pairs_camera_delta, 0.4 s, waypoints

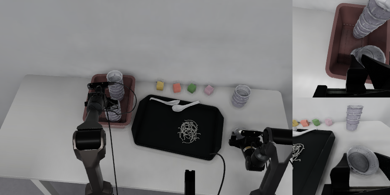R 450 176 1355, 6 -41 91, 100 6 -4, 76. L -199 34 1338, -3 12 99, 100 -4 3, 26. Camera 1237, 0 -58 -81

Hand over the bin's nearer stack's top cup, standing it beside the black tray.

R: position x=+0 y=+0 z=+0 grip=-11 | L: position x=+2 y=+1 z=+1 rotation rx=+0.5 ry=+0.0 rz=+0.0 grip=-6
